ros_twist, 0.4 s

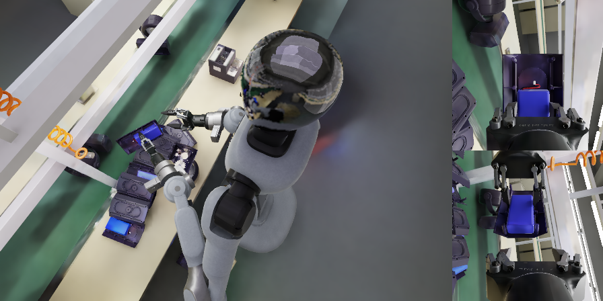R 408 -13 1051, 93 34 -15, 20 -13 97, 74. L 458 95 1033, 88 -41 -23, 19 -14 97, 54. Camera -23 288 1911, 16 -32 -93, -89 -45 0

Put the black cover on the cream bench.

right_twist: {linear: {x: 0.000, y: 0.000, z: 0.000}, angular: {x: 0.00, y: 0.00, z: 0.00}}
right_gripper: {position: 0.072}
left_twist: {linear: {x: 0.037, y: -0.052, z: -0.008}, angular: {x: 0.00, y: 0.02, z: 0.02}}
left_gripper: {position: 0.040}
